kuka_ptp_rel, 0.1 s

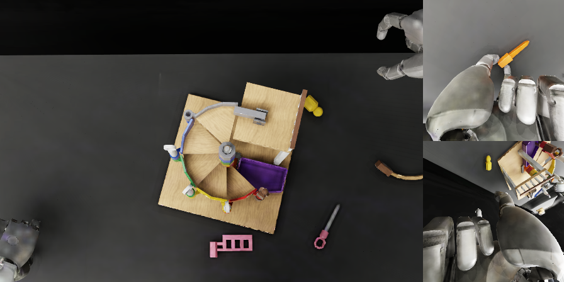R joints 101 -51 -16 70 -81 12 7, 583 -269 250, 2 26 -97, -100 6 0, 53, tips -55 -63 199, -52 -127 199, -26 -77 96, -8 -80 90, 10 -86 79. L joints -64 -95 101 107 -124 -13 -30, 240 420 11, -2 26 -97, 100 7 0, 23, tips -47 79 193, -44 110 193, -25 79 99, -6 81 93, 14 87 84. Camera 260 33 1030, 20 0 -98, 2 -100 0

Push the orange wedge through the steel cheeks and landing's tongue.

R: GRIP(54.7)
L: PTP_REL {A1 -0.06, A2 -0.15, A3 0.03, A4 -0.02, A5 0.09, A6 -0.04, A7 -0.04}
L: GRIP(0.0)
